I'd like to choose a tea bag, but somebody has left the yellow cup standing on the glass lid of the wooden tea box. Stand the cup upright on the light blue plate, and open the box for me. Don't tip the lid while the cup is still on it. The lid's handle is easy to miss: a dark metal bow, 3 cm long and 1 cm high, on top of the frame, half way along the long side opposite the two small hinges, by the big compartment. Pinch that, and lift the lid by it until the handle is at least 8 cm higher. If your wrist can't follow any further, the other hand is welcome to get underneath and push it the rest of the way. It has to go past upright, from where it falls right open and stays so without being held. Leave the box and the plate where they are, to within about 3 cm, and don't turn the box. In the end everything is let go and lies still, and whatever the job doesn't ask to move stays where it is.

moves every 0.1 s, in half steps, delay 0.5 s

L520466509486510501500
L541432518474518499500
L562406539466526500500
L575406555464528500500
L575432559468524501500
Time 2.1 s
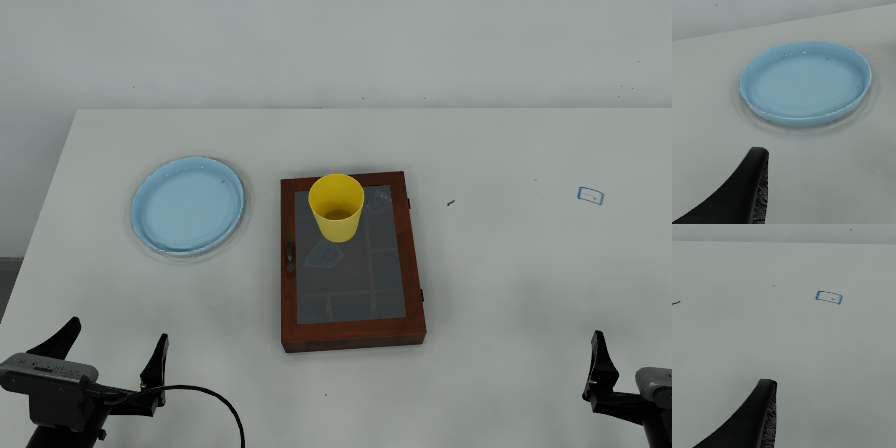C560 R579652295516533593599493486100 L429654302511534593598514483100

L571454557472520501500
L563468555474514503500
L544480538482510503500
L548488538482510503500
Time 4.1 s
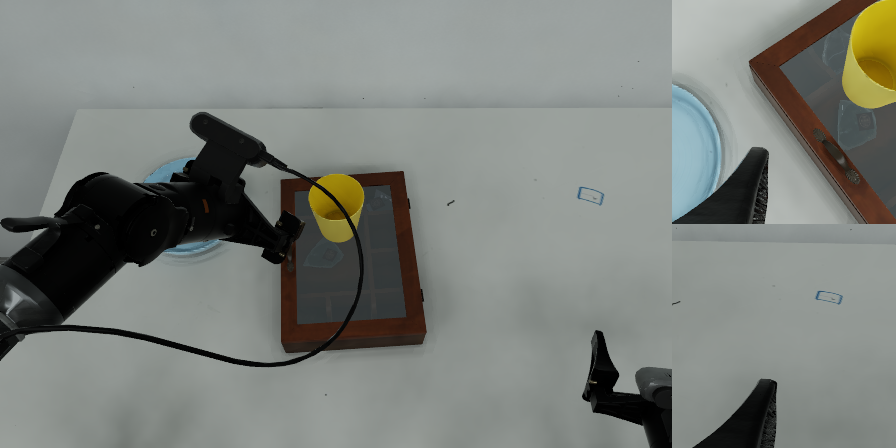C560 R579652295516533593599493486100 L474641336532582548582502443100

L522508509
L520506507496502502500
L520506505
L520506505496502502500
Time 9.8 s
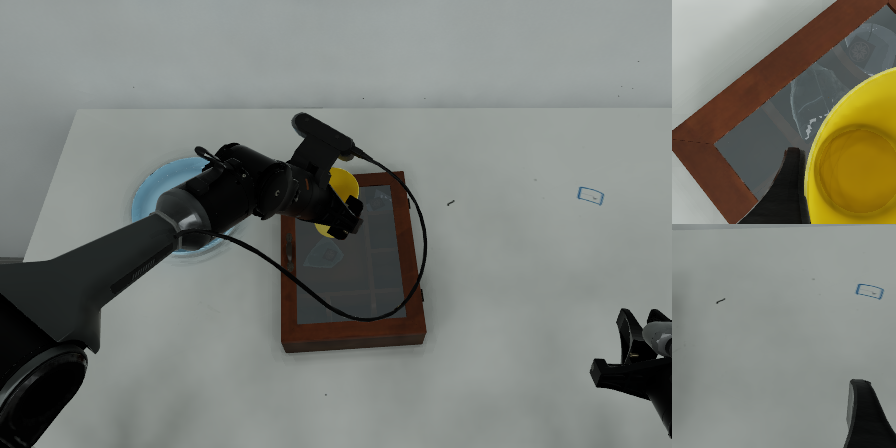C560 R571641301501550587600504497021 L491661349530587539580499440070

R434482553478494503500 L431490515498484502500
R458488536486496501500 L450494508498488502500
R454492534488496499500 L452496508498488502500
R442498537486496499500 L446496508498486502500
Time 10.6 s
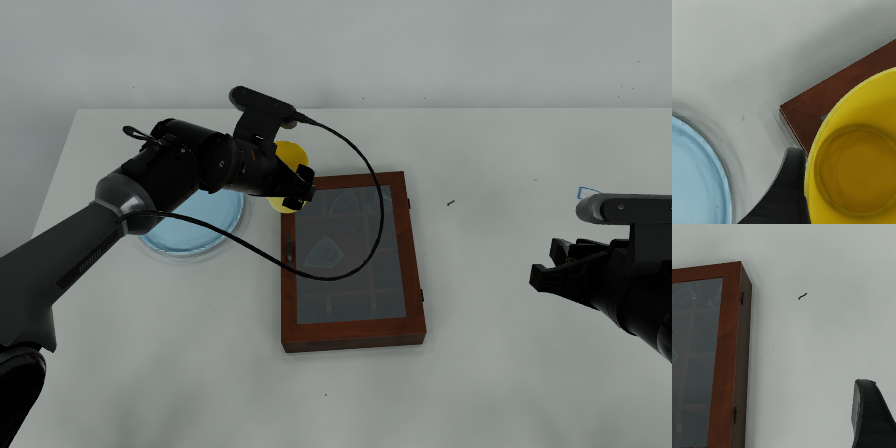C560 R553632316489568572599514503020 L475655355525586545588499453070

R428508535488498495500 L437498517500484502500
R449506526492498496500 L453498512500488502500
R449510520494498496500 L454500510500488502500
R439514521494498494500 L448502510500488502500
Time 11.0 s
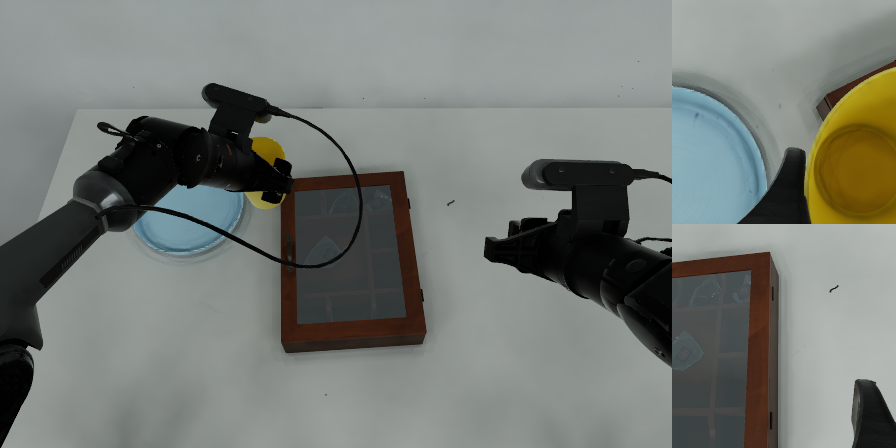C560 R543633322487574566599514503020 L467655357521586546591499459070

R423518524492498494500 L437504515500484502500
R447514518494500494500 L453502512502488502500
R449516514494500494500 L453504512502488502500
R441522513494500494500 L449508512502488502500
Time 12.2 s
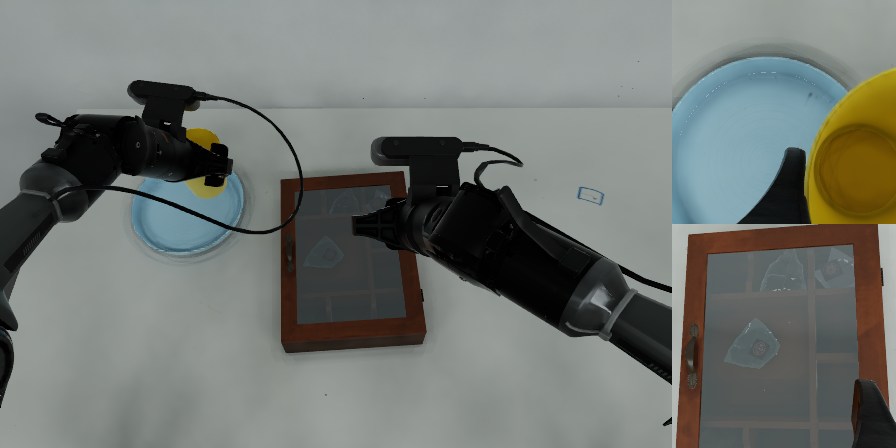C560 R512642331490584554599510503020 L444657364511586550598500479070

R430538495498500492500 L464542510500490500500
R452528496500498492500 L472532505498494500500
R454530494500500492500 L480530503
R448534490500500492500 L486532503500496500500
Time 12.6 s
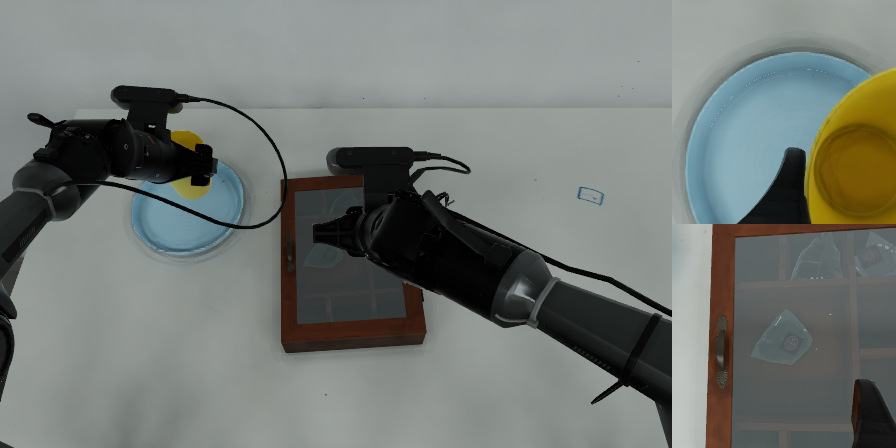C560 R502648331492586551600508503020 L437661366507586550599500485070

R443538489500500492500 L486534503
R455530488502500494500 L490530500
R465526490502500494500 L492522500
R470522491502500494500 L494516500
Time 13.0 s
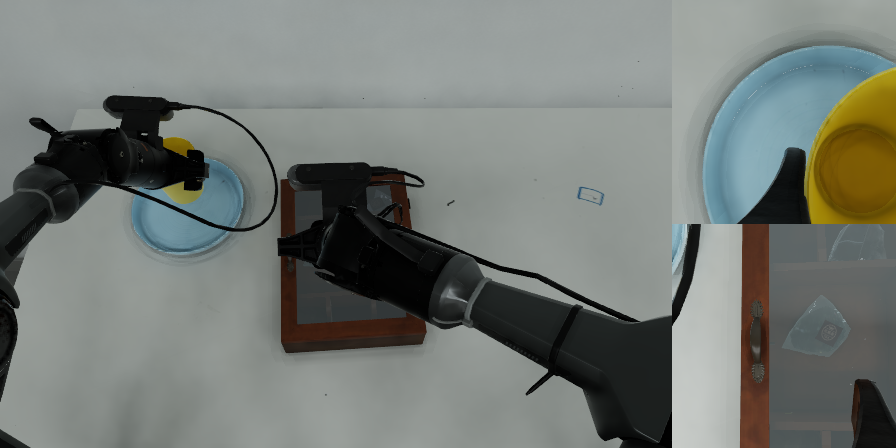C560 R492654329494587549600505503020 L433666367506586550599500488070

R472520491502500494500 L494514500
R478518493502500494500 L494514498
R482514495504500494500 L494514498
R486512497 L494512498
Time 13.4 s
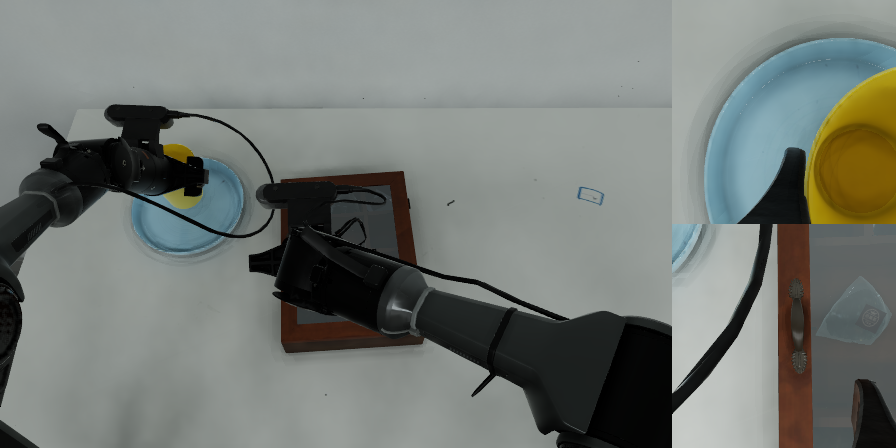C560 R484660327496588548600503503020 L432670367505586550599500490070

R486510497 L496510498
R488508497 L496510498
R488508497 L496510496
R488506497 L496512496
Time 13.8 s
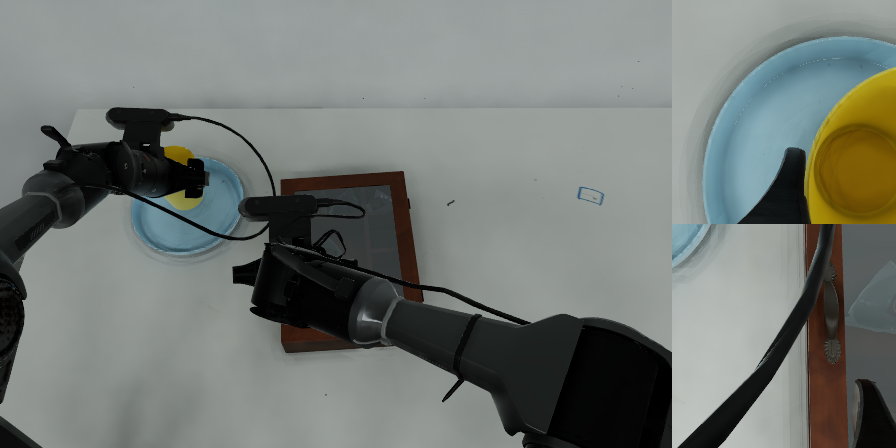C560 R479664325498588548600501503020 L432671367505586551599500490070

R492504500 L496510498
L496508498
L496506498
R500496502 L496506498
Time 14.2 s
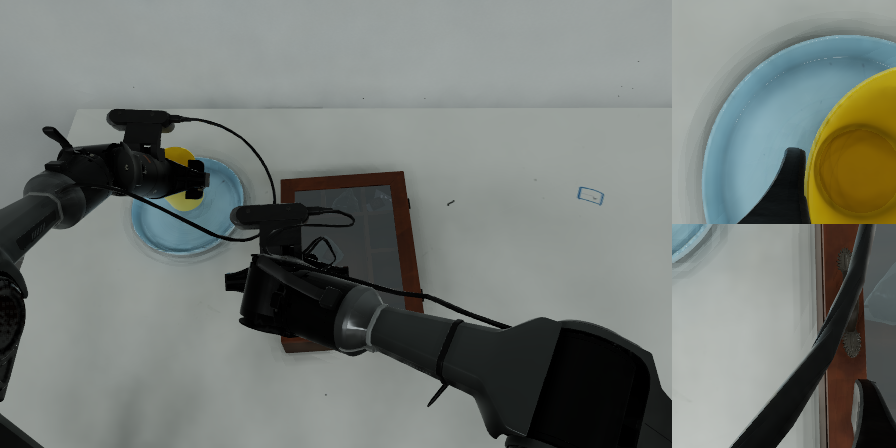C560 R477666324498588548600500503020 L432672368505586551599500490070

R500496502 L496506498
L498504498
hold
hold
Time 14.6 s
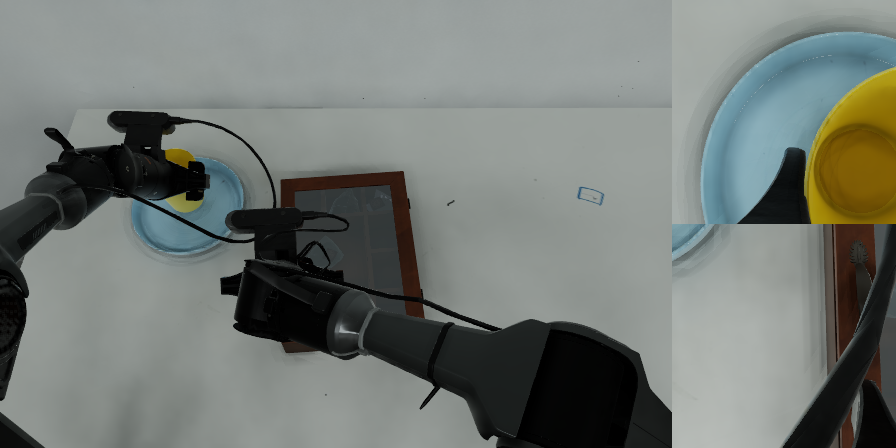C560 R476667324498588548600500503020 L431673367505586551599500490070

hold
hold
R499506530498500498500 L500506500
R496512554 L500512500
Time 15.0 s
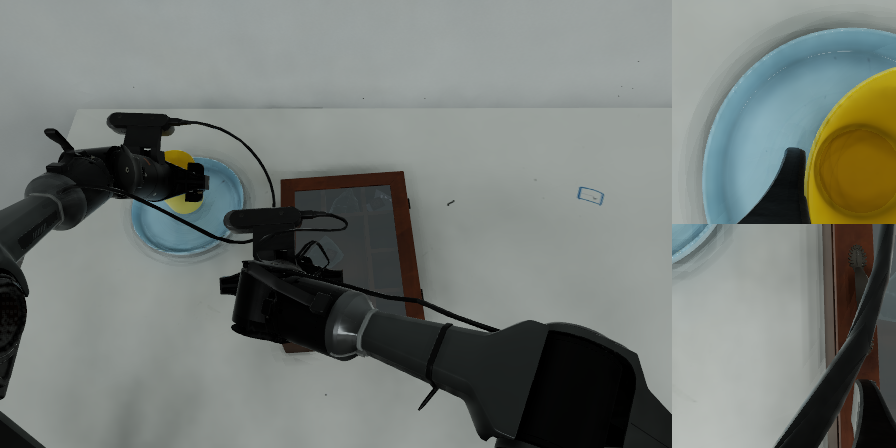C560 R476666324499587549600499503020 L431673367505586550600500490070

R497516566 L500514500
R504514552 L500512500
R504518540 L500508500
R501520532 L500506500
R499520530 L500506500
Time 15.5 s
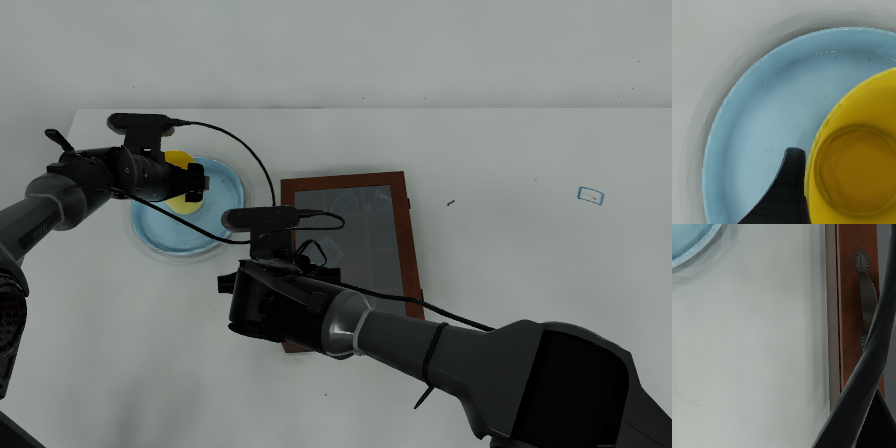C560 R474667328499587550600499504020 L431674367505586550600500490070

R501518526 L500506500
R499518518 L500506500
R496518510 L500506500
R496518506 L500506500
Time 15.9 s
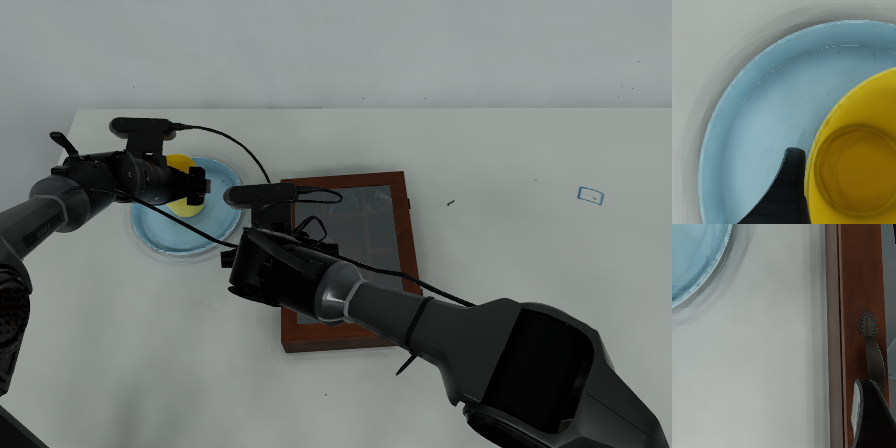C560 R475669336501587550600497503020 L431676367505586550600500490070

R496518504 L500506500
R498518504 L500506500
R500520504 L500506500
R502516504 L500504500
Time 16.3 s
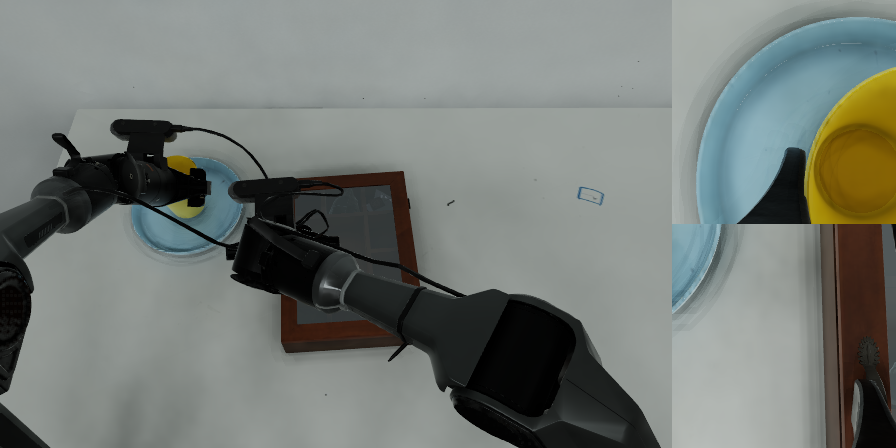C560 R475673339502587549600496503020 L431677367505586550600500490070

R504512504
R504512504
R504512504
R506512504
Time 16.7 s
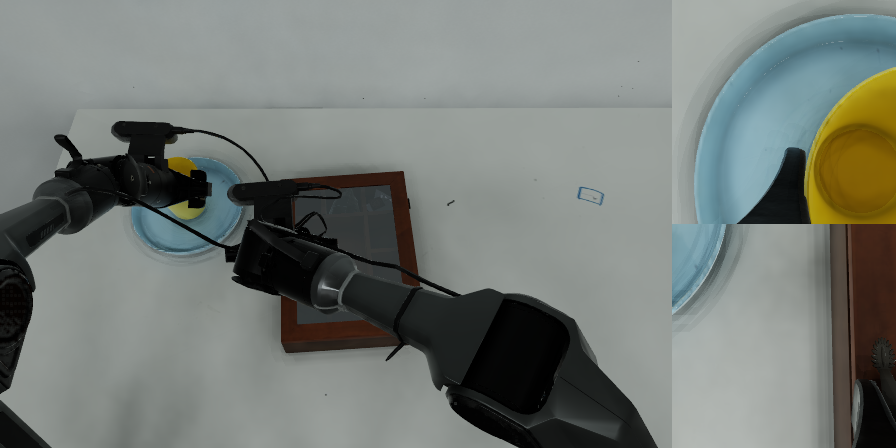C560 R474675339501587549600497504020 L431678367505586550600500490070

R504510504
R506510502
R506510500
R506510498
R506510498
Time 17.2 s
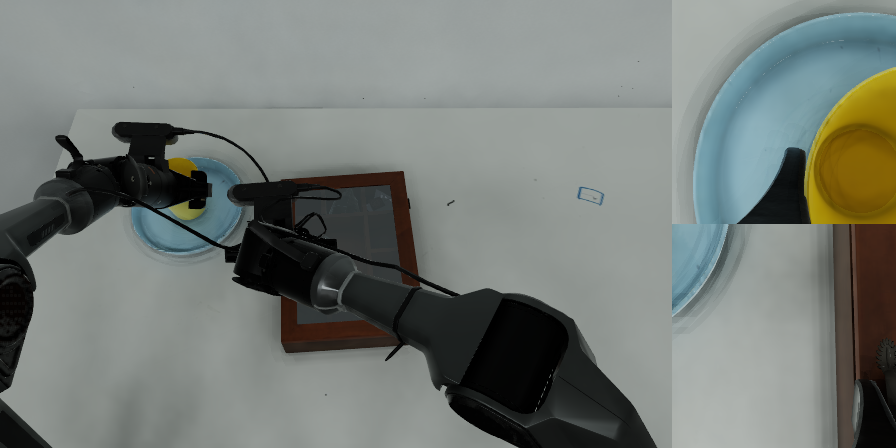C560 R474675339500587549600498504020 L431678367505586550600500490070

R506508498
R506508498498500498480 L500500500500500500529
R506508498498500498480 L500500500500500500529
R504508496498500498493 L500500500500500500518
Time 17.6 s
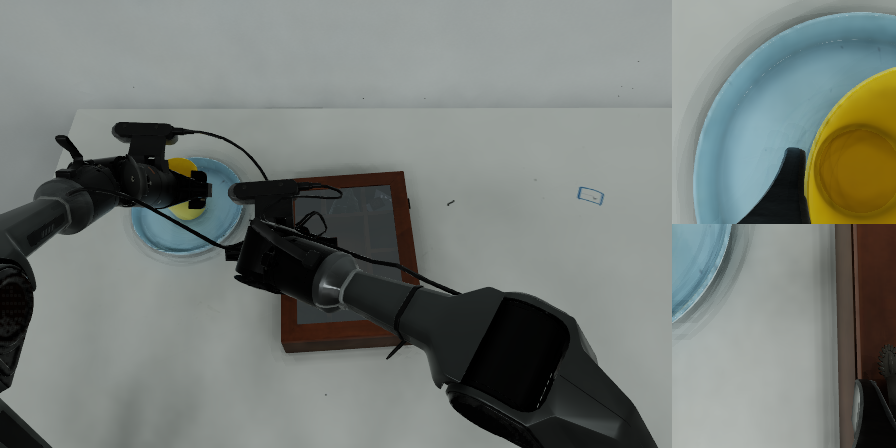C560 R474675339499587549600499504020 L431678367505586550600500490070

R504508496498500498493
R504508496498500498493
R504508496
R504508496
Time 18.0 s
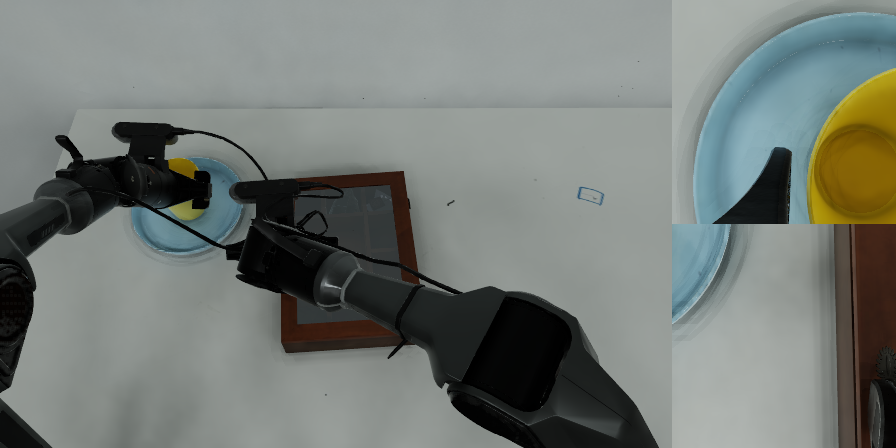C560 R474675340499587549600499504007 L431678367505586550600500490096

R504508496
R504508496
R502488498498500508493 L499474484
R502466500499500518493 L499448470
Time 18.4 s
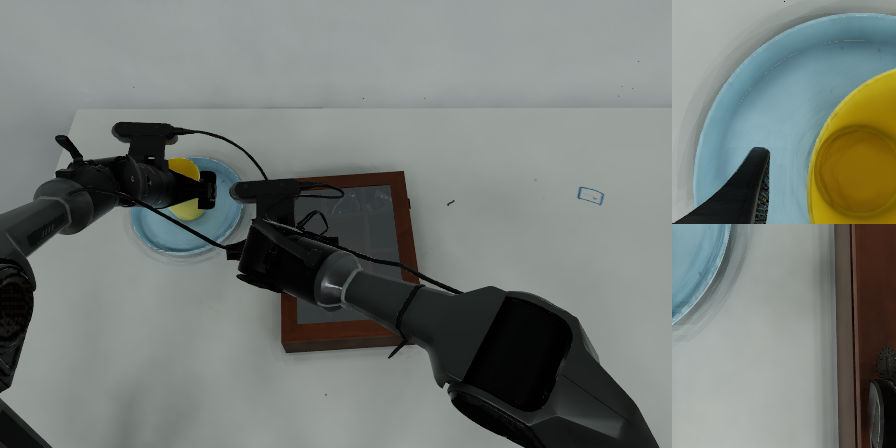C560 R474675340499587549600499504007 L431678367505586550600500490099

R506442500497500532493 L498414448
R508418502498502544493 L495392434
R512404503498504554493 L513406443512506503500
R516402505499504556493 L534426458526510505500
R520404505499504556493 L555456477538516502500
R524408505500504554493 L570468493544518500500
R530412507500504554493 L568472505548522500460
